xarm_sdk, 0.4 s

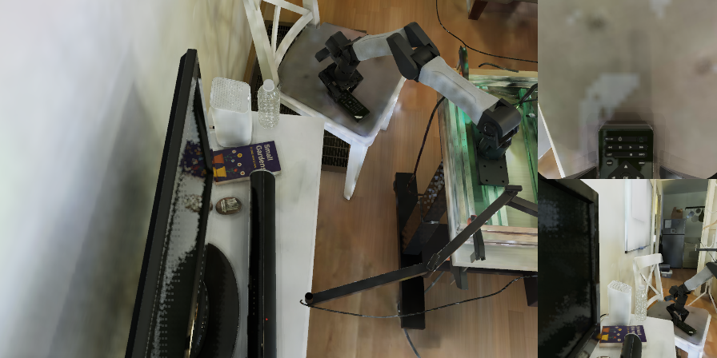R 337 -377 -121, 15 -18 -97, -74 -67 1, 68. Camera 507 704 1321, 4 -46 -89, -100 -7 -1
arm.set_servo_cartesian([336.7, -376.8, -121.5, 179.7, -13.7, -47.8])
arm.set_gripper_position(781)

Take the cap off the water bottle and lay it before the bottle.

arm.set_servo_cartesian([345.5, -376.9, -58.4, 180.0, -18.1, -48.5])
arm.set_gripper_position(786)
